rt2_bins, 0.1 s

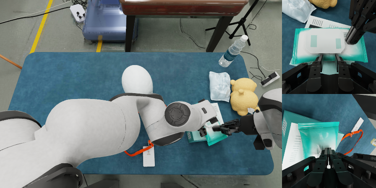R 372 -332 149, 2 62 -78, -53 67 52, 1. L 397 -259 141, 16 -48 -86, -91 -41 7, 26. Camera 214 -10 864, 39 2 -92, 5 -100 0

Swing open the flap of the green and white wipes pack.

0 128 128 128 128 128 128 254 128 128 128 128 128 128 176
